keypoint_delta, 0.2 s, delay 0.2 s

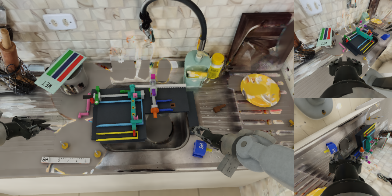R 191 845 305, -36 80 49, -75 -56 35, 69. L -376 790 326, 37 79 49, 80 0 -60, 22. Camera 952, 0 88 48, 100 0 0

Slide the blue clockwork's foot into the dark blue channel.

R529500500504495521468519435 L500500500500500500500499500
